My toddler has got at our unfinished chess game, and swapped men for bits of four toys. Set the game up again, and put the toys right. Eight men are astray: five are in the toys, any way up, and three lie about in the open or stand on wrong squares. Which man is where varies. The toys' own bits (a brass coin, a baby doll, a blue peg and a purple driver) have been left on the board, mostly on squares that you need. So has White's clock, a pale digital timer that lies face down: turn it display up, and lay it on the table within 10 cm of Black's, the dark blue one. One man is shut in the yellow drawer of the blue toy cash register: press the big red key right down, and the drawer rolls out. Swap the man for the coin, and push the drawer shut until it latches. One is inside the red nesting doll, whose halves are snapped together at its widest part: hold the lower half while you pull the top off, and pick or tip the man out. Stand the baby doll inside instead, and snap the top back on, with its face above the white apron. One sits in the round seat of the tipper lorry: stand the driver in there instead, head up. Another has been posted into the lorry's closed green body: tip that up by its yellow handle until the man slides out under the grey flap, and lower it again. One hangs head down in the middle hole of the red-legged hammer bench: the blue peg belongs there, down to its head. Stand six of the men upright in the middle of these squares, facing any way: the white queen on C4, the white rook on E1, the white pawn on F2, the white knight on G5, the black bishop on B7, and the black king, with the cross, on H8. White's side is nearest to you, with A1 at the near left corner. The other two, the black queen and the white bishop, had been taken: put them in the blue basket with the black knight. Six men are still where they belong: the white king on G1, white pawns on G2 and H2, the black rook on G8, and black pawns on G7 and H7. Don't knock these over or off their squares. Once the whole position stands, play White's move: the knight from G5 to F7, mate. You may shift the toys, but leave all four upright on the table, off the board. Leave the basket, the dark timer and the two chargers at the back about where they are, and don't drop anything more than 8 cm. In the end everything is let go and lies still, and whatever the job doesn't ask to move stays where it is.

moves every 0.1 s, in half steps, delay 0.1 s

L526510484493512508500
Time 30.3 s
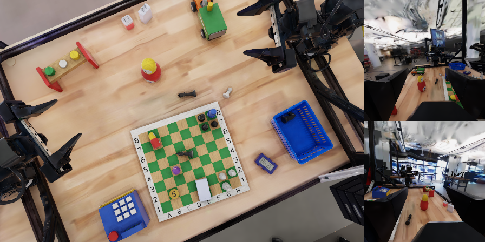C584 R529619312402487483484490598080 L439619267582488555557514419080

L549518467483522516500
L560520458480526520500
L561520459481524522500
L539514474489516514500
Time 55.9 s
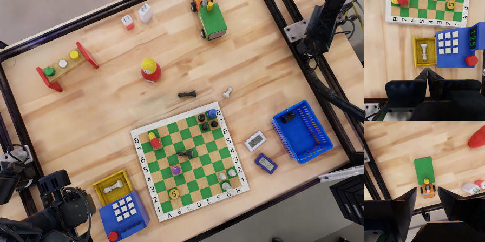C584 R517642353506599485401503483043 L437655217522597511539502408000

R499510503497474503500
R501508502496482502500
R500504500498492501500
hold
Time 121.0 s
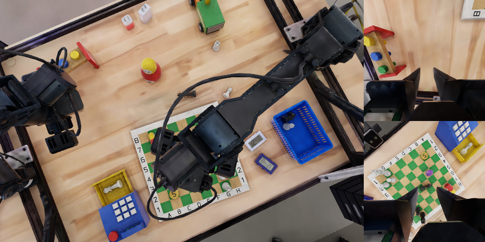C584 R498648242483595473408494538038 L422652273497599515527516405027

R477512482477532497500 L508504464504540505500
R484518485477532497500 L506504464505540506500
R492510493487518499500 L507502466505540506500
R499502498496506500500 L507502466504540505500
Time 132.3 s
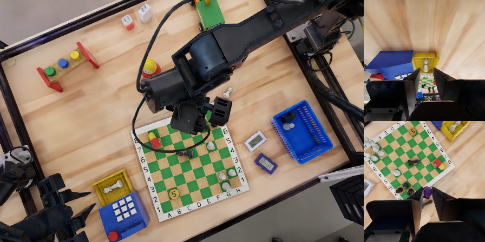C584 R498646273485595472405494530017 L437660218545587522458499591027

R512494560504494500490
R512494574504492500490
R507496549504494500490
R509494549504494500490
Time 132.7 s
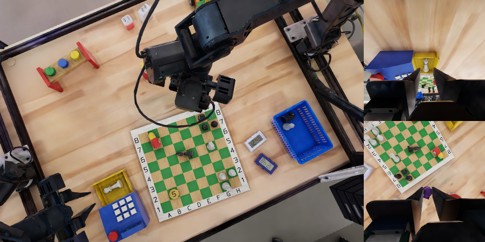C584 R500645285486595473403493525017 L437660218545587522458499591027

R512492560503494501490
R512492576504494500490
R510496550
R509494549502496499490
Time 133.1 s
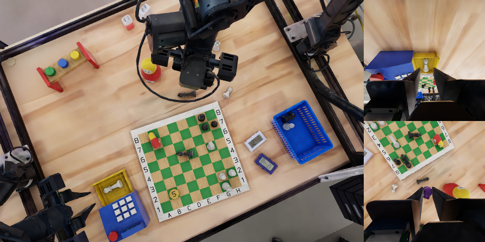C584 R502644297488596475403493522017 L437660218545587522458499591027

R510496561502496499490
R512494574502494499490
R509496549
R507494549
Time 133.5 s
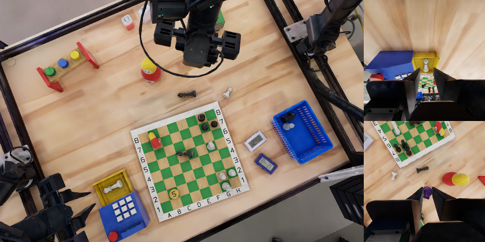C584 R504643309489596475402493519017 L437660218545587522458499591027

R512494560502496499490
R513494573
R508494551
R507494549500496500490
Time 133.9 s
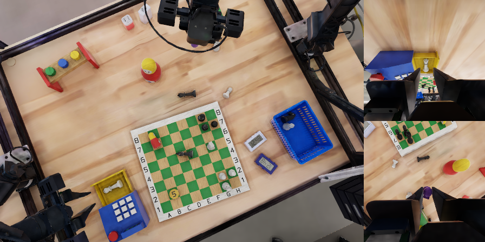C584 R506642320490596475402494517017 L437660218545587522458499591027

R510492561
R512492574500494500490
R507496549
R507496549
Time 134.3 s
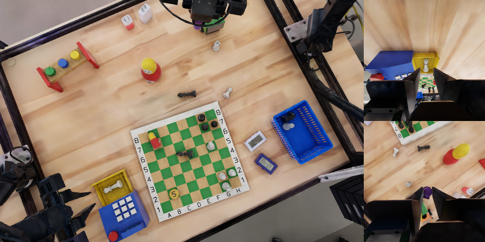C584 R508640332491596474401495514017 L437660218545587522458499591027

R509494559498496501490
R512494574498494501490
R510496550498494501490
R509498549499494503490
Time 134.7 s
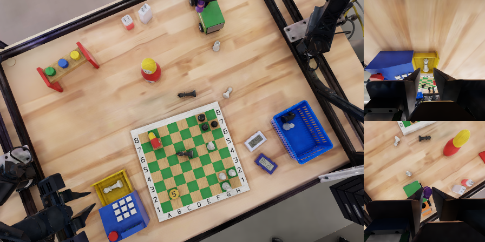C584 R510639344492596473401495511017 L437660218545587522458499591027

R509498559497492503490
R512498574496490502490
R510498550498492501490
R508508547497486503490
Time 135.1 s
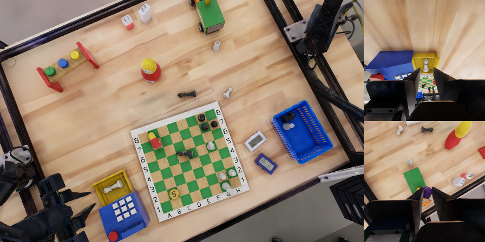C584 R512639356492595470400493506017 L437660218545587522458499591027

R509520553494480505490
R509520553494478505490
R505528526494490496490
R500534504494498492490
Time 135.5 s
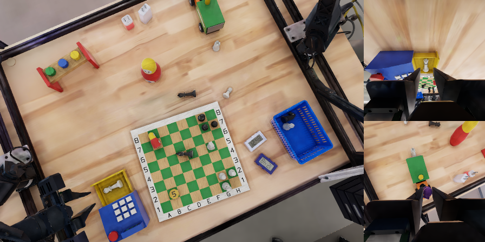C584 R513643364493593465401491495017 L437660218545587522458499591027

R499534498493500490490
R500528500494500492490
R498522501496500495490
R500516500496500495490
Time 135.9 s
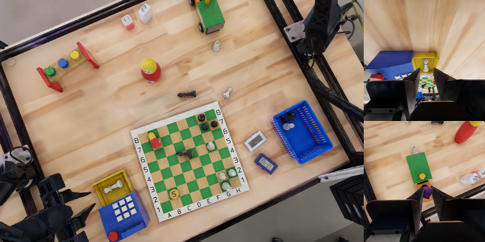C584 R513649364499592461400497496017 L437660218545587522458499591027

R500514500
R500512500498500496490
R500510500
R499510498498500496490
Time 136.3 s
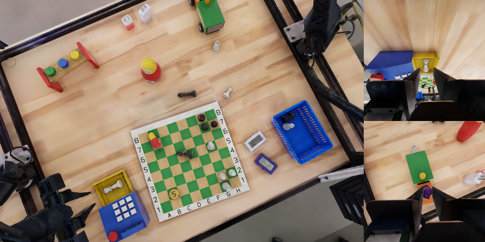C584 R514652364500591459400499496017 L437660218545587522458499591027

R500510500
R500508500499500498490
R500504500
hold
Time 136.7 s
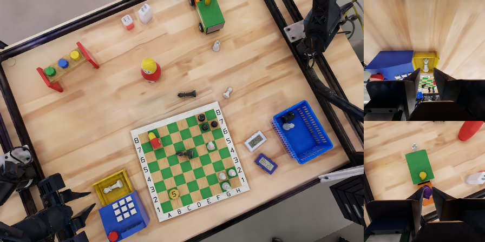C584 R514653364502591459400500496017 L437660218545587522458499591027

hold
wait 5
R499504498
R500508500497498499490
R498510501
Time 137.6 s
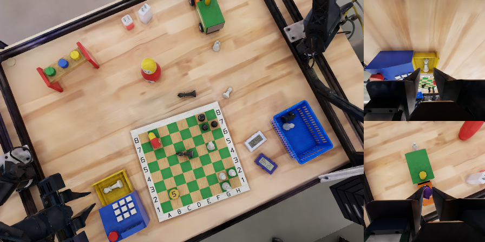C584 R513654364502591458400500496017 L437660218545587522458499591027

R498508501
R498506501
R500508500
R502510499
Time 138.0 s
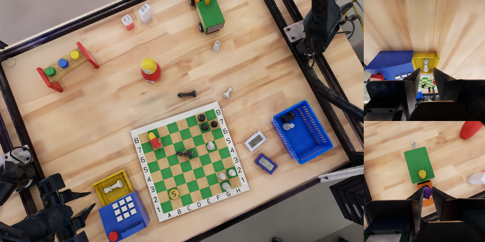C584 R513656364503591458400501495017 L437660218545587522458499591027

R502508499
R501510497
R499506498
R499508498
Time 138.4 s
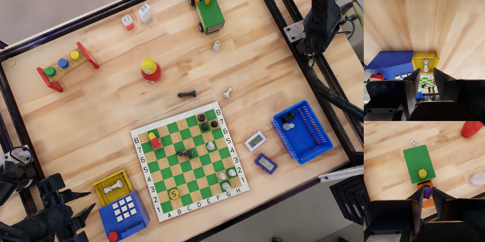C584 R513658364503591458400501495017 L437660218545587522458499591027

R500508500
R500510500
R502510499
R500512500
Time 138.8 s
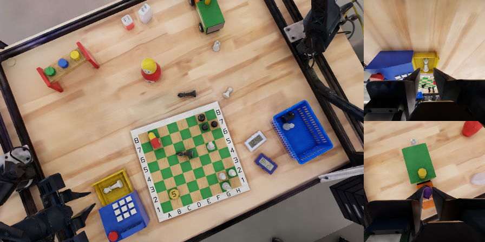C584 R513659364502591458400500495017 L437660218545587522458499591027

R502512499
R500510500
R500508500
hold
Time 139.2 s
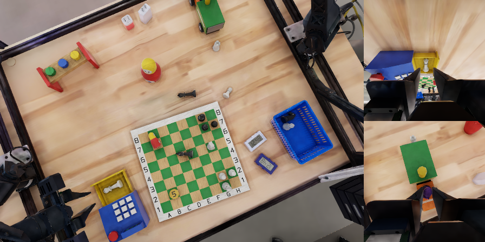C584 R513661364502591458400500495017 L437660218545587522458499591027

hold
hold
hold
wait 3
R502500499500500500514 L512520508499500498495
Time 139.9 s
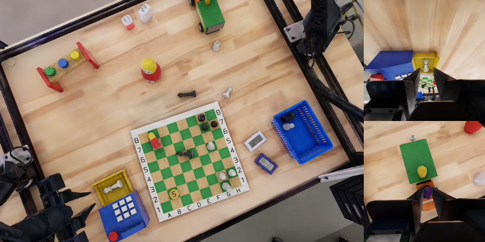C584 R513661364502591458400500495017 L437660218545587522458499591027

R500500500500500500511 L523536516501500497495
R500500500500500500508 L524538515
L516526510
R500490500 L512522508
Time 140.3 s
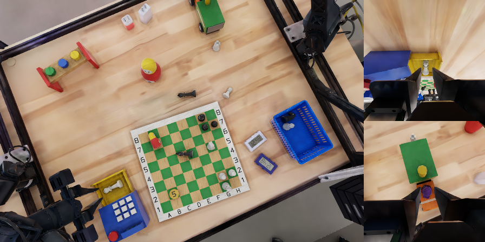C584 R513662364502591458400500495027 L441666221546586522458500591023

R502480499 L511520506
R499478498 L509520505
R500484500 L508516503
R500486500 L507514501
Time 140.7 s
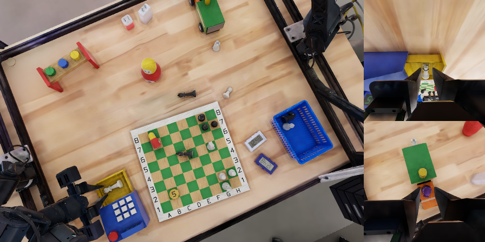C584 R513658364502591458400500495027 L442670222546586522458500591023

R499488498 L505510502
R500490500 L503510503
R500490500 L505508502
R500490500 L504510505
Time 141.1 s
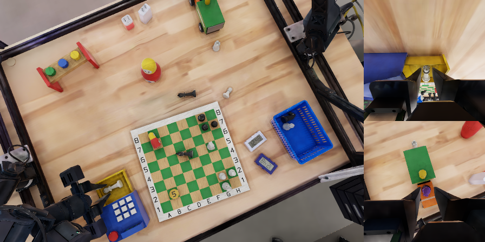C584 R513656364503591458400501495027 L443672222546586522458500591023

R500492500 L503508503
R498494501 L501504502
hold
hold
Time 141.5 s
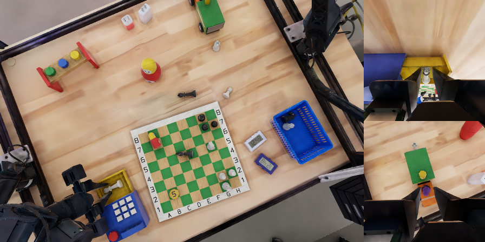C584 R513655364502591458400500495027 L444673222546586522458500591023

hold
hold
L502500499500500500484
L502500499500500500484
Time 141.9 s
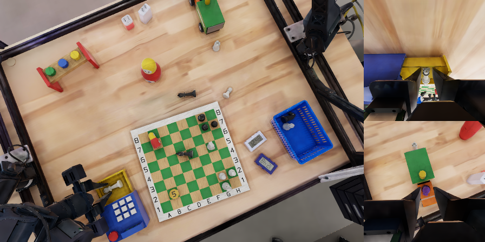C584 R513655364502591458400500495027 L444673222546586522458500591015

L500500500500500500492
L498502501500500500493
L500500500500500500493
L500500500500500500493
L500488500
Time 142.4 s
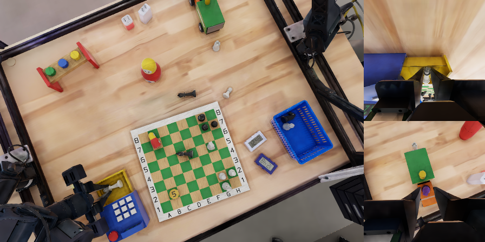C584 R513655364502591458400500495027 L444673222546586521458500591014

L500476500
L500462500
L500456500
L500472500
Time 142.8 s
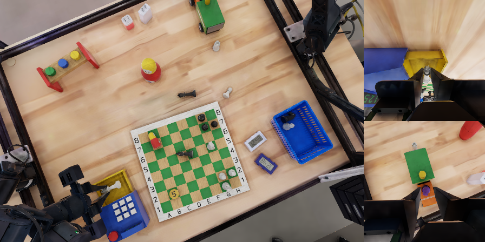C584 R513655364502591458400500495027 L444667222546586522458500591014

L502490499
L499500498
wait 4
R503472497504504505507 L505486502494492505490
R504442494508506512507 L508472503487488510490
